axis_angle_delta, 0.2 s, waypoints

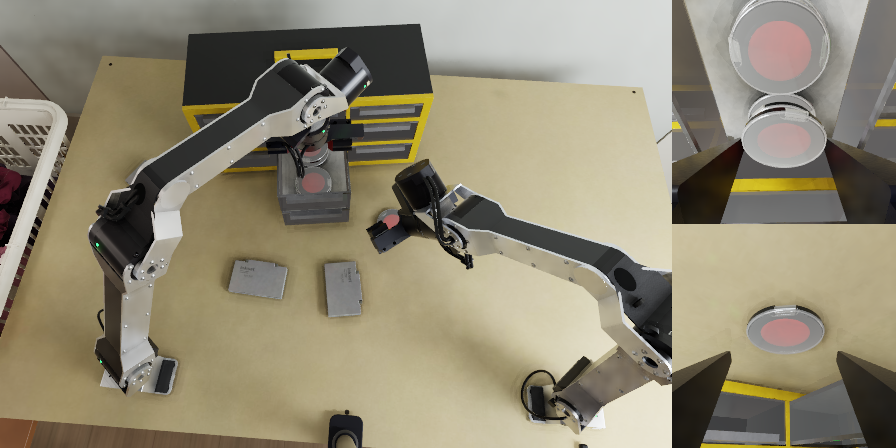R 305 -65 34, 41 31 -86, -61 79 0, 84. L 379 96 146, 37 7 -93, -14 99 2, 61. Camera -45 22 794, 40 3 -92, 7 -100 0

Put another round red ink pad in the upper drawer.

right position: -0.2 0.1 -0.6; rotation: -0.86 0.51 -0.02 0.7; gripper: 8.5
left position: 0.7 0.0 -0.5; rotation: -0.94 0.13 -0.33 0.8; gripper: 5.1
